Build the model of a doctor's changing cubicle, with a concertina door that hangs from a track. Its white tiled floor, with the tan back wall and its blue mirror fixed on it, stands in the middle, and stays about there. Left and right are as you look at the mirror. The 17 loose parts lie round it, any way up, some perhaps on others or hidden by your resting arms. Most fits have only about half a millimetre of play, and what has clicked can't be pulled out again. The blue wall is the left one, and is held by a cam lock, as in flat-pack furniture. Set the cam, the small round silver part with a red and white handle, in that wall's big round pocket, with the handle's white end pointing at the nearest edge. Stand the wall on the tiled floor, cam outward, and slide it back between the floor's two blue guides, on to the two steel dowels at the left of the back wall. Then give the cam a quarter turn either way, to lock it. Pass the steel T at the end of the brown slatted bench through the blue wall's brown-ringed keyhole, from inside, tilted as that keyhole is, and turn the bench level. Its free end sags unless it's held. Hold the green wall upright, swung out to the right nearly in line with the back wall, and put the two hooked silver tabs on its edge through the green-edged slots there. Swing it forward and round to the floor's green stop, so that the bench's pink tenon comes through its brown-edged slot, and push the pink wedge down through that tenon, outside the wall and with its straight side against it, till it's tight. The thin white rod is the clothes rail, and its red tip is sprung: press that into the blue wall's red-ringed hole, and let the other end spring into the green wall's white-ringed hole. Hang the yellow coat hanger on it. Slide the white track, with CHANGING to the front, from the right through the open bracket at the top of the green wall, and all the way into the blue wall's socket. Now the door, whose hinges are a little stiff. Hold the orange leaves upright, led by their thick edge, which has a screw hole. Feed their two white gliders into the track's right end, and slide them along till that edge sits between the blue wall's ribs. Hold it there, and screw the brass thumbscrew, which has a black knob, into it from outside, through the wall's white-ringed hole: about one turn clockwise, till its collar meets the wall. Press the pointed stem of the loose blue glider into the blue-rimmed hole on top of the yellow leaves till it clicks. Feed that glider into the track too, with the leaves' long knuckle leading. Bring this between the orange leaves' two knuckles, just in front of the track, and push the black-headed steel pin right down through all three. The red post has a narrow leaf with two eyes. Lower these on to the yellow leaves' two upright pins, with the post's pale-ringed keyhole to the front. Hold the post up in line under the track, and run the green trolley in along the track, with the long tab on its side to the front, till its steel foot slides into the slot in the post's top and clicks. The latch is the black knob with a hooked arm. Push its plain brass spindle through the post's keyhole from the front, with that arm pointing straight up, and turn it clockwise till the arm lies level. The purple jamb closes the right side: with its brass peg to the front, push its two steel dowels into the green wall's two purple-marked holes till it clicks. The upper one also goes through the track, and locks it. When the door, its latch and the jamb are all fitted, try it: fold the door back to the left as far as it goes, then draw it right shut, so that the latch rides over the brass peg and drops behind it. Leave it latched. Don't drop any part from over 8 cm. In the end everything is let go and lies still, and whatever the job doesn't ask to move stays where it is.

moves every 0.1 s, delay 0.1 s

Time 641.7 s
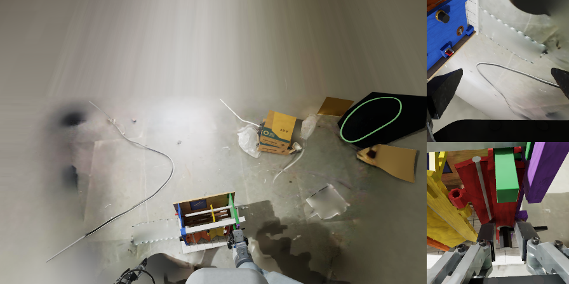C560 R517856341486565575598499518031e605781246 L414840300516571568420550466100e363704247

hold
R498501499
R499501499
R499501499
R499501499
R500497494
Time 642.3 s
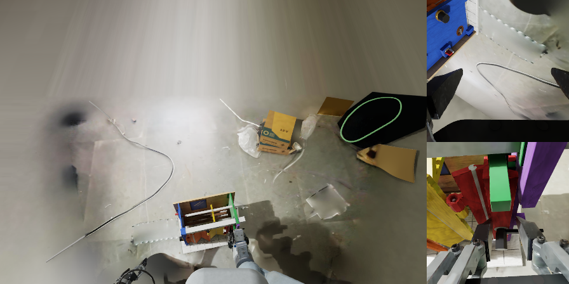C560 R517856341486565575598499518030e606780245 L414840300516571568420550466100e363704247

R501492489
R505491485500500500540
R508493485500500500540
R513497485499499500530
R515499487499499500511
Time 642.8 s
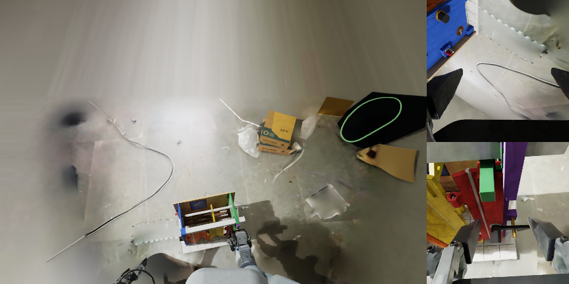C560 R521853336487565575598499518068e609777243 L414840300516571568420550466100e363704247

R514500489
R506500493
R505500494
R506501494
R507502493
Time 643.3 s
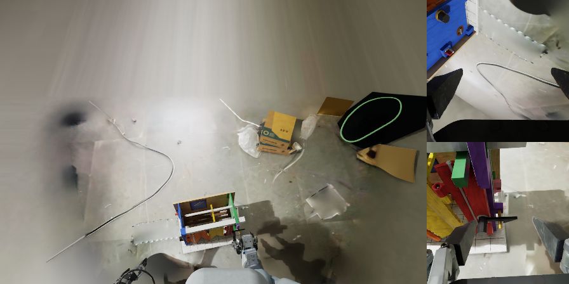C560 R527852334487565575598499518070e614773241 L414840300516571568420550466100e363704247

R505501494
R504501494
R504501494
R505501493
R502501495
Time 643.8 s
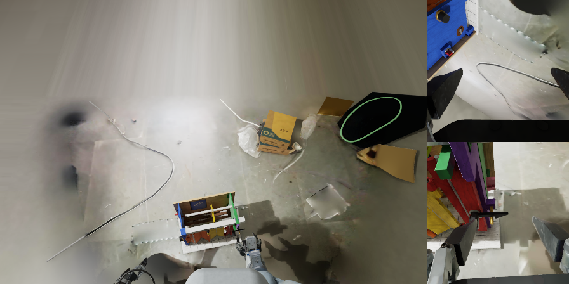C560 R530852332487565575598499518070e617771240 L414840300516571568420550466100e363704247

R499501496
R498501497
R498501497
R498502497
R498502497
R498502497
R498502497
R498502497
R499501497
R499501498
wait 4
R514498501500500500532
R529495503500500500532
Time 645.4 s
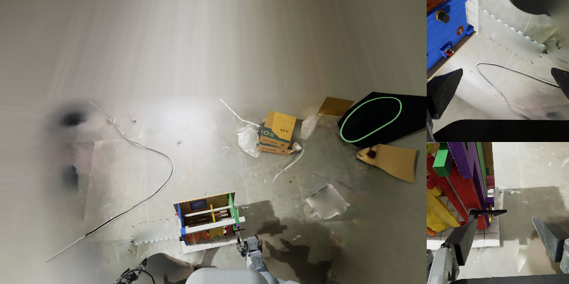C560 R531852331486565574598500519078e619768240 L414840300516571568420550466100e363704247

R527495505500500499523
R525494506501500500506
R529493505
R527495505
R523495505
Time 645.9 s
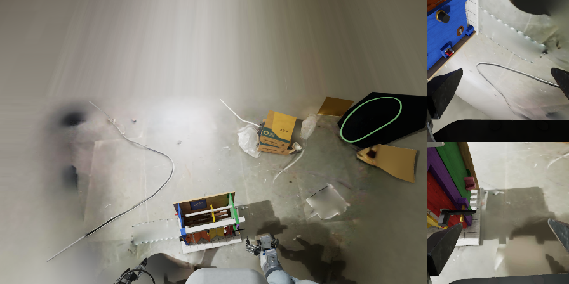C560 R546850333487565575598499518101e627758239 L414840300516571568420550466100e363704247

R523494504
R527495505
R514497503
R511497502
R511497502
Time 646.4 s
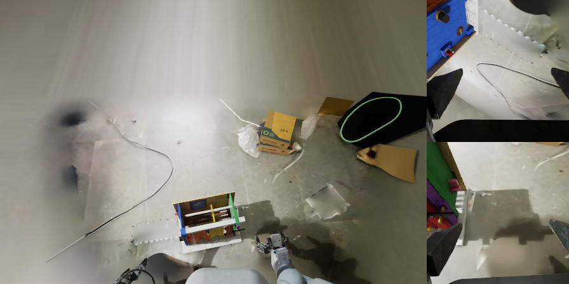C560 R554848334486565575598499519101e632751239 L414840300516571568420550466100e363704247

R513497503
R510497503
R509498502
R509498502
R509498502
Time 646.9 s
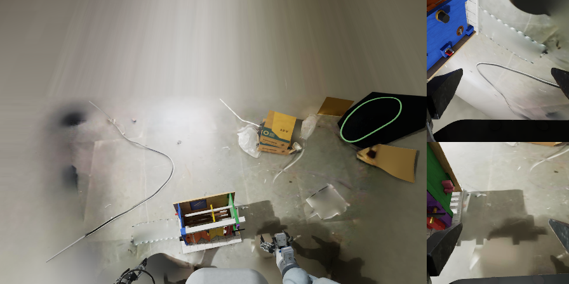C560 R559847335486565575598499519101e634747239 L414840300516571568420550466100e363704247

R508498502
R506498502
R504499501
R502499501
hold
